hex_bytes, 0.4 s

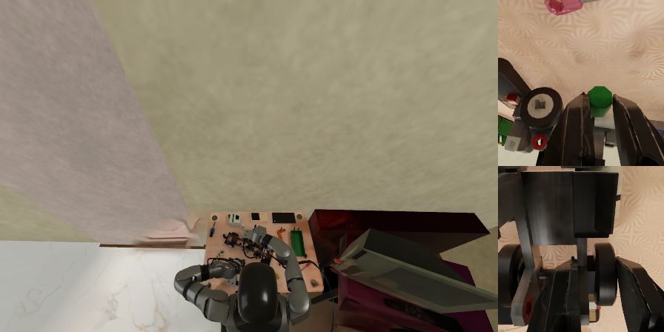R 78 1107 360, 1 100 0, 36 0 93, 23. L -9 1104 267, 34 85 40, -90 16 41, 14. Camera 1145, 2 77 64, 100 -2 0

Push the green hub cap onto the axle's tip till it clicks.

800800800800800800FFF7B76928888B47F9714FFF
